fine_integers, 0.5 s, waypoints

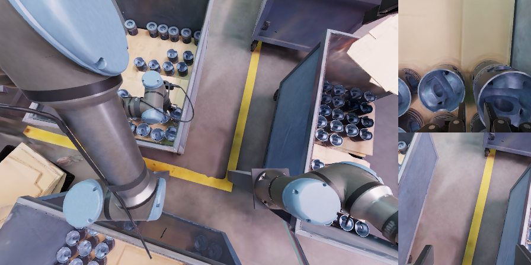R 376 -372 744, 46 1 -89, -2 -100 -2, 87. L 412 180 176, 0 0 -100, -16 -99 0, 23. Camera 100 -1 961, 22 0 -97, 0 -100 0
37555,-37179,74356,-30393,307,-7479,8699,41210,17989,17598,31289,-2465,-3,2343

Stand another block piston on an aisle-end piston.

37556,-37179,74357,-30392,307,-7479,8760,48038,29397,18129,29846,-9668,-18,2337
